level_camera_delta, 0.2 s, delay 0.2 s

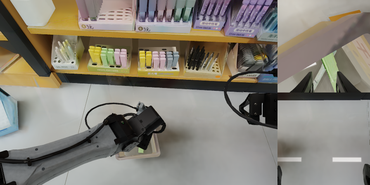R 312 369 181, 2 87 49, 100 1 -4, 98. L 2 602 194, 15 92 35, 91 1 -41, 29. Camera 678, 0 85 53, 100 0 0

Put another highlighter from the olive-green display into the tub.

R500500500500500500501 L485410517516496493499
